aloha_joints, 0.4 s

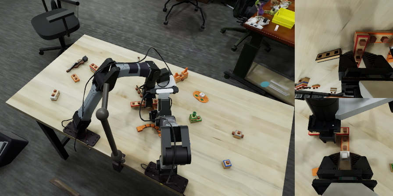R joints 30 73 27 0 -4 -3, 285 -64 43, 56 42 -72, 58 -81 -2, 31. L joints -34 126 102 -73 -1 21, 328 32 23, -9 8 -99, -82 -57 3, 31. Camera -382 -345 1064, 56 29 -78, 47 -88 0
[-0.598, 2.199, 1.788, -1.278, -0.021, 0.370, 0.33, 0.528, 1.273, 0.474, -0.002, -0.078, -0.052, 0.33]

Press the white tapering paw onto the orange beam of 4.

[-0.597, 2.195, 1.772, -1.245, -0.020, 0.366, 0.00, 0.527, 1.290, 0.478, 0.000, -0.080, -0.052, 0.00]
